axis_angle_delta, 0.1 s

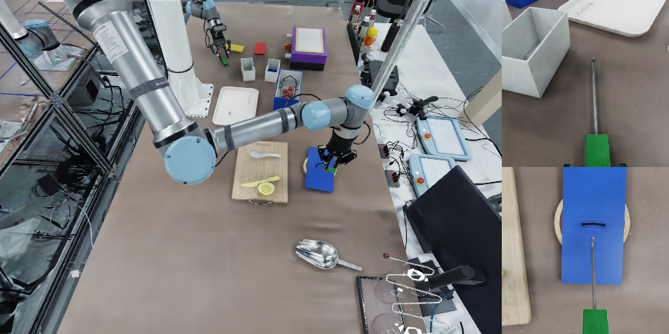R 683 -557 210, -2 -9 -100, 99 -11 -1, 26. L 149 377 31, 31 -59 -75, -89 -46 0, 48. Camera 419 -1121 994, -3 57 -82, 100 7 1

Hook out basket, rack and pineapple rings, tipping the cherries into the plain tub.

right position: 0.0 0.0 0.0; gripper: 0.0
left position: 0.1 -0.3 -0.4; rotation: -0.90 -0.34 -0.26 0.2; gripper: 4.8
